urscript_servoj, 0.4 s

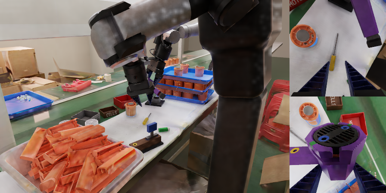R joints -63 -55 64 -100 -64 61 -95, 437 -114 120, 28 30 -91, 90 -42 14, 68. L joints -52 55 -62 -107 72 58 82, 329 66 91, 5 -44 -90, -79 -57 23, 40. Camera -192 761 439, 57 -75 -34, -80 -60 -1
servoj([-1.1000, -0.9540, 1.1085, -1.7503, -1.1231, 1.0561, -1.6506]) # right
rq_move(87) # right
servoj([-0.9155, 0.9557, -1.0741, -1.8662, 1.2653, 1.0060, 1.4252]) # left
rq_move(157) # left

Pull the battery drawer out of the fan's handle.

servoj([-0.9096, -0.9566, 1.0490, -1.6817, -0.9521, 0.6180, -1.6981]) # right
rq_move(190) # right
servoj([-0.8669, 0.9402, -0.9017, -1.8106, 1.4366, 0.9912, 1.2726]) # left
rq_move(143) # left
